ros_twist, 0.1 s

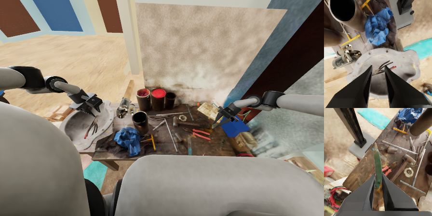R 364 -240 179, -27 51 -81, 81 58 9, 16. L 382 394 225, -4 -23 -97, -93 37 -5, 30. Base. Camera 65 62 614, 69 -1 -73, 1 -100 3

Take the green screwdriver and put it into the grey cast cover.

right_twist: {linear: {x: 0.017, y: 0.112, z: 0.054}, angular: {x: 0.33, y: 0.26, z: -0.21}}
right_gripper: {position: 0.010}
left_twist: {linear: {x: 0.010, y: -0.082, z: 0.016}, angular: {x: -0.11, y: 0.16, z: 0.71}}
left_gripper: {position: 0.031}
cmd_vel: {linear: {x: 0.000, y: 0.000}, angular: {z: 0.00}}
